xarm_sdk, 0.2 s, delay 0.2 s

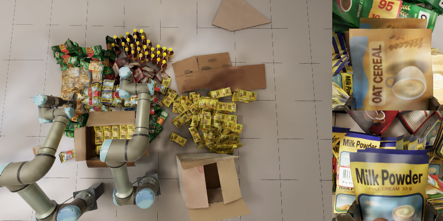R 758 -291 255, -18 1 -98, -6 -100 0, 77. L 794 289 202, 8 -1 -100, 20 98 1, 81. Camera 424 -480 1550, 10 -2 -100, -21 -98 0
right.set_servo_cartesian([757.9, -290.6, 255.3, -180.0, 10.3, -3.3])
right.set_gripper_position(744)
left.set_servo_cartesian([793.7, 288.6, 202.0, 179.7, 4.7, 168.5])
left.set_gripper_position(783)

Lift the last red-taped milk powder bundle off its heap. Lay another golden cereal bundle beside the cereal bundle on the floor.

right.set_servo_cartesian([753.8, -251.3, 322.8, -180.0, 10.3, -7.3])
right.set_gripper_position(361)
left.set_servo_cartesian([710.4, 373.7, 205.5, 180.0, 4.8, 154.3])
left.set_gripper_position(402)
